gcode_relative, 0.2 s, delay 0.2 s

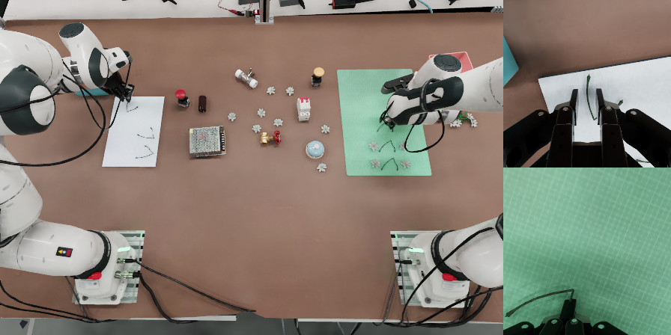R 456 -465 18, 0 0 -100, 33 -94 0, 2. L 579 543 34, -1 0 -100, -19 -98 0, 23. Camera -53 25 1032, 33 3 -94, 0 -100 -3

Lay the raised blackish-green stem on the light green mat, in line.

T1 G91 G1 X0.1 Y-0.3 Z0.2 A0.0 B0.0 C0.0 S0.0
T2 G91 G1 X0.0 Y-0.3 Z0.0 A0.0 B0.0 C0.0 S21.6
